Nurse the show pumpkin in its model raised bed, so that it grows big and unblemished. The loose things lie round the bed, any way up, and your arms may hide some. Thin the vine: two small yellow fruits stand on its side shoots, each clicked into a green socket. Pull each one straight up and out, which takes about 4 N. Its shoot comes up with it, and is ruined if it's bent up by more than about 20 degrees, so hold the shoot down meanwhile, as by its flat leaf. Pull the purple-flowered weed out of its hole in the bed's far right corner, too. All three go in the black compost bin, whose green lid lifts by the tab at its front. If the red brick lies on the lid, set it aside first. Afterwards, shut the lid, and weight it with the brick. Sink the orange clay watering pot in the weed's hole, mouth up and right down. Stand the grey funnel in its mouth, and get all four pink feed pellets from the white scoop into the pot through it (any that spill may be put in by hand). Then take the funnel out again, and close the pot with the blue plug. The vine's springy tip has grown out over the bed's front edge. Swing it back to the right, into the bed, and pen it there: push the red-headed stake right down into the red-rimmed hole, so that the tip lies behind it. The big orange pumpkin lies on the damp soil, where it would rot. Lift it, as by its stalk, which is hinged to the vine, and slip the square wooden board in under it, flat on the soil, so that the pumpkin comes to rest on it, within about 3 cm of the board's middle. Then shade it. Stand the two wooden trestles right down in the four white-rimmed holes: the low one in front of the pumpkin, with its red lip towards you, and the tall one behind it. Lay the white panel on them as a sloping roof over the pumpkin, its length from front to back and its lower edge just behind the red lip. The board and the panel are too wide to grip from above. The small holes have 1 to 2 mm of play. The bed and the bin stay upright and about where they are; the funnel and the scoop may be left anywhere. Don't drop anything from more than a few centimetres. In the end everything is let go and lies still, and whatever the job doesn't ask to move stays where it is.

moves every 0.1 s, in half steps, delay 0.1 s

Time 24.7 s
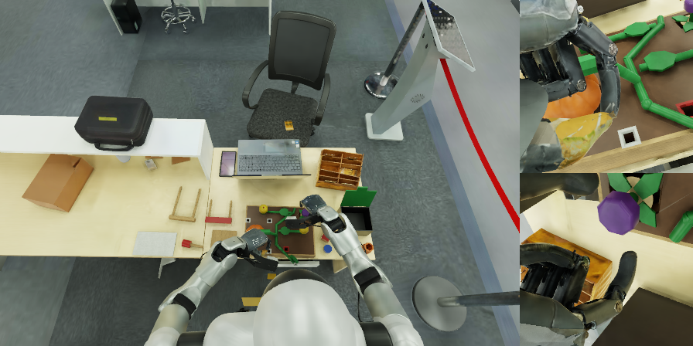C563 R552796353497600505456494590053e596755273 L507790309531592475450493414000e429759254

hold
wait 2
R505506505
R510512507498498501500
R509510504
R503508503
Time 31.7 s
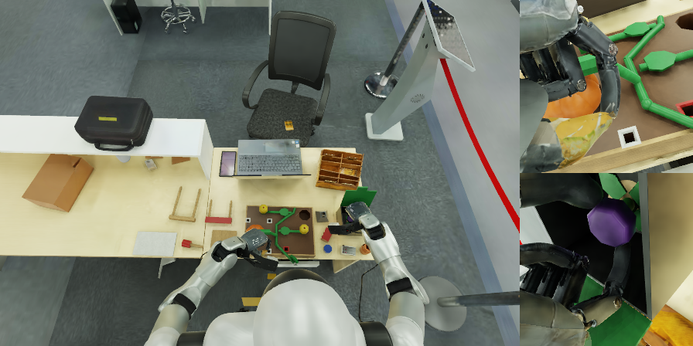C563 R607806348522598502466505594033e622751263 L507790309531592475450493414000e429759254

R496504499
R498504499
R498502499
R498502499
hold
R498500499498500501530 L506490513501504504500
R498500499500500500530 L511478526502508508500
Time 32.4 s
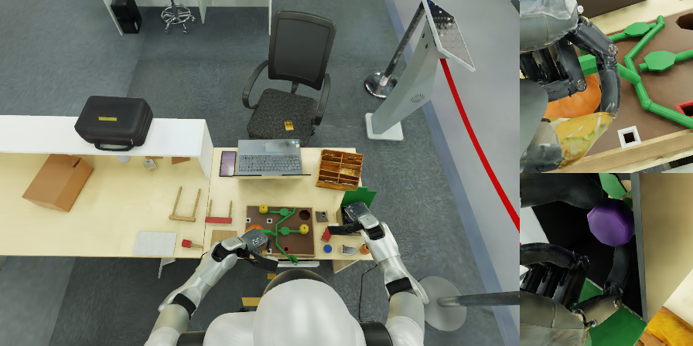C563 R606807348522598502466506594033e622751263 L507790309531592475450493414000e429759254

R496470501500500500521 L514470534504506505500
R492440502500500500505 L514470534
R497442503 L511476526
R492444502502488501500 L512476528502500501500
R487442499501478502500 L515478533
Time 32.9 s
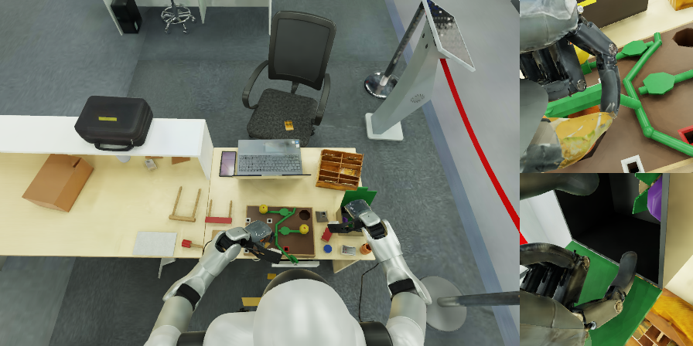C563 R604798347521598502464506593054e624750263 L510784316526593475446492416000e433755262

R476446496502470501500 L521478538502498501500
R464458489503466503500 L522480535
R450468485503466503500 L523488531502498501500
R441474483503466503500 L520492528504498501500
R462484490501480502500 L515494517
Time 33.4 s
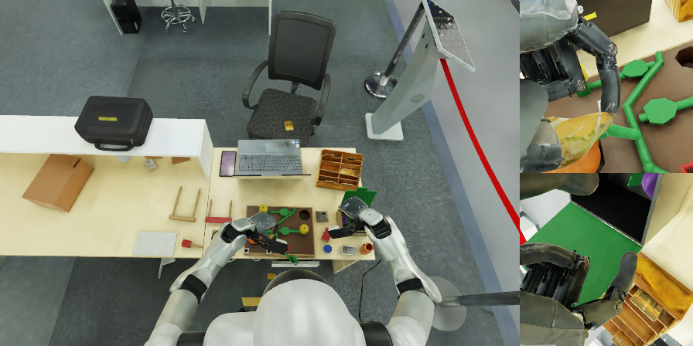C563 R594787345516598509439503579054e629745265 L515781324525594476448492415000e439752269

R464490489500482500500 L514500515502498499500
R446490484502474501500 L519506517502496499500
R449490487502478501500 L518504514
R449492487501480502500 L520506513502498499500
R437494482501474504500 L521512517502496499500
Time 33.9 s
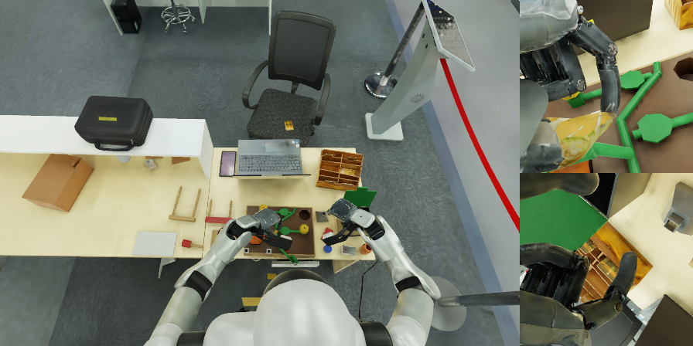C563 R581784341513598513424501565054e628744267 L519781328526594478450494414000e443750271

R444496485503476503500 L520510513
R446500486502476501500e495490520 L522514511502496499500
R437502482501474502500e490488525 L523520514502494499500
R451502489501480502500 L519518509500496500500e511490509
R449506487502476501500 L521522509501494498500e511490509
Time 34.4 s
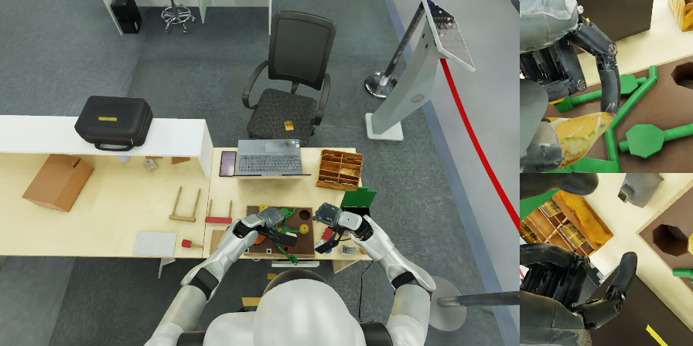C563 R566784337507598517411499546054e625744271 L524786331527594480453495412000e449749272

R444512486502472501500 L520528513504492499500
R457508489501478502500 L516524506
R469512494501482502500e494482524 L517520501501496498500
R472516495501480502500e495478528 L514524504501494498500
R479516500502480499500 L512526499500494500500
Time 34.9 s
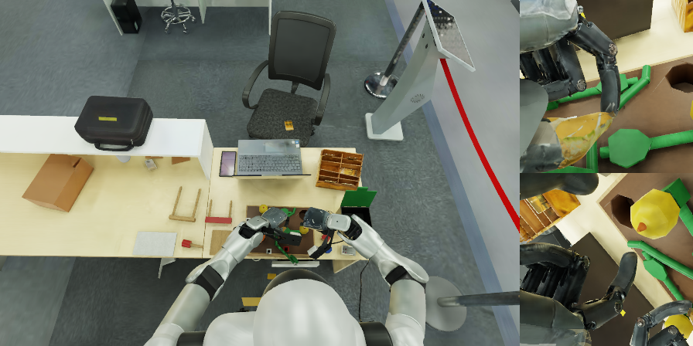C563 R554787334501598519404496526054e621743276 L528792334530594484458498409000e453747273

R483510499502488499500 L512518497
R489512499500490500500 L510518497502498499500
R494514500501488502500e499480519 L506518498501496498500e501496504
R494512502501490502500e502476520 L505516496e499496504
R502510506501492498500 L497514503502496501500
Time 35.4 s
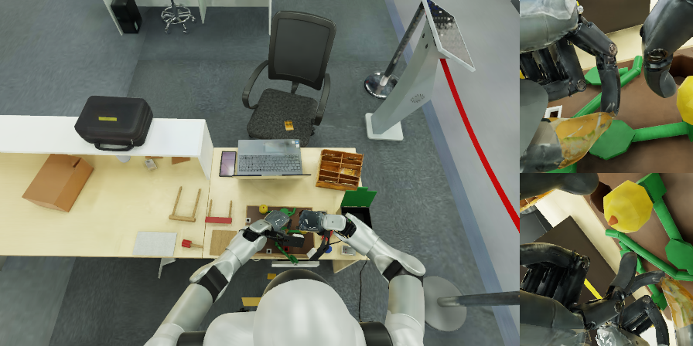C563 R549791333497598519401494513054e619740280 L531796333532594485461498408000e456747273

R499508504500492500500 L501512502
R496510501500492500500 L504512499
R496510501500494500500 L503512497500498500500
R496508501500494500500 L504510499
Re500492508 L503506497
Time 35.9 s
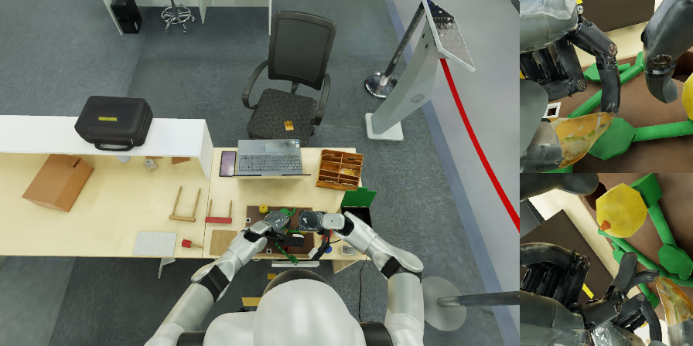C563 R549793333496598519400494506054e618739282 L531799334532594487464500407000e457746273

Re504490505 L501502498
hold
R504500501
hold
hold
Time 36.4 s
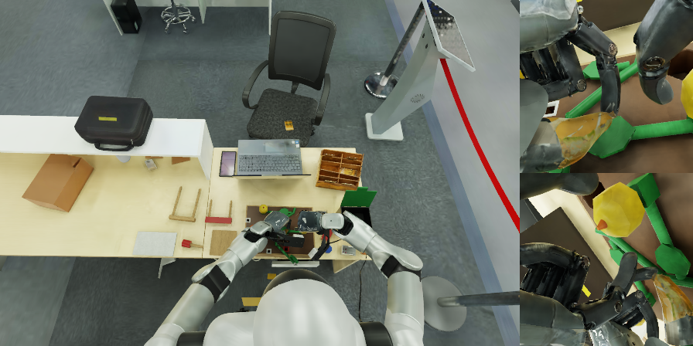C563 R548794333496598519400495505054e617738283 L531799334532594487464499407000e457746273

hold
hold
R499504504501504502500 L501514498
R500508506 L503524497
R500510506501504502500 L503524497499498498500
R497506503 L504510499
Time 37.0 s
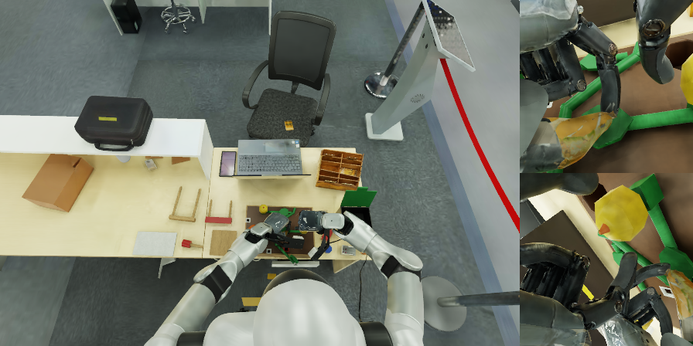C563 R549795334495598520400494507054e617738283 L531803333532594487464500407000e459746273

R498510501 L500504500
R498512501 L498504499
R498514501 L498506499
R498512501 L497506497
R498514501 L495506497
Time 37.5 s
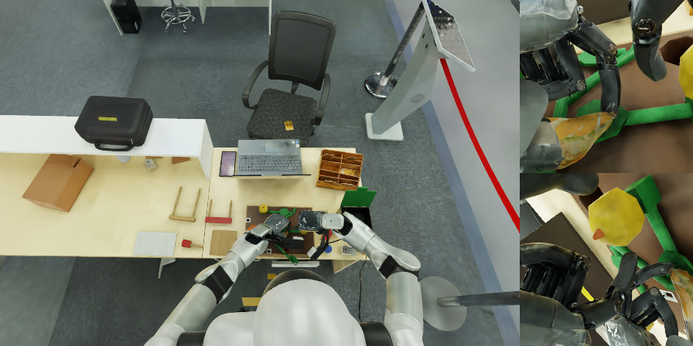C563 R549797335495598520401493508055e616739282 L531804333533594488465500406000e460746272

R498514501 L497506497e491496507
R498510499 L498504499e492494508
R499506496 L493502504
R499504496 L493502504
L493502504
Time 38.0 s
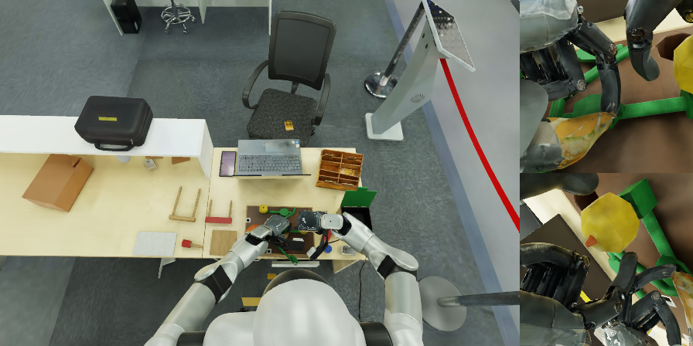C563 R549799335495598520401493508055e615740283 L532805332534593487464500407000e459745273

L495502504
L495502504
L496502501
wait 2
R500500500500500500460
R500500500500500500460
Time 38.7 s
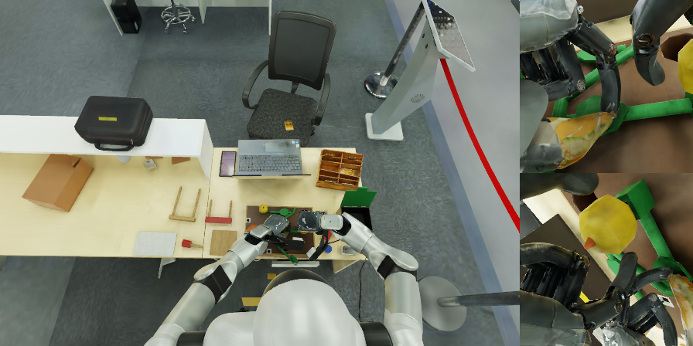C563 R548799335495598520401493508045e615740282 L531805332533593488465500406000e459745273

R500500500500500500468
R500498500500500500468
R500500500500500500468
R500488500
R500476500
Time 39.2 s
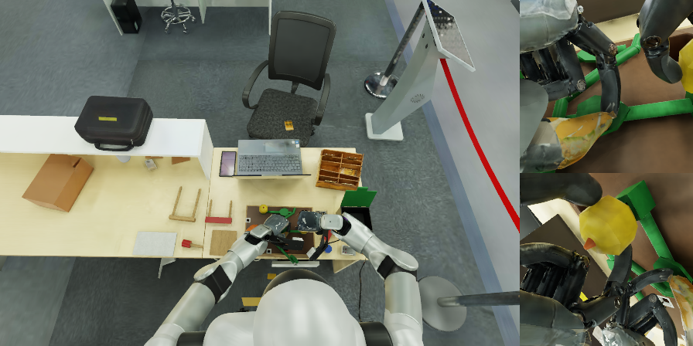C563 R549799335495598520401493508036e615740282 L531805332533593488465500406000e459745273

R498468501
R498468501
R500470500
R503470503
R503480503
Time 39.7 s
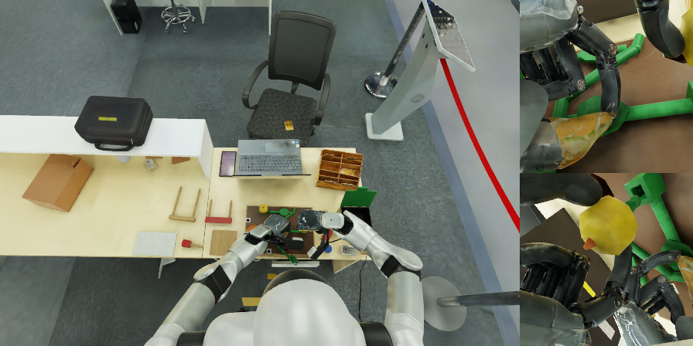C563 R548793334495598520401493508036e617738283 L531805332533593488465500406000e459745273

R501492504
R503498503
R503498503
R503496503
R503498503
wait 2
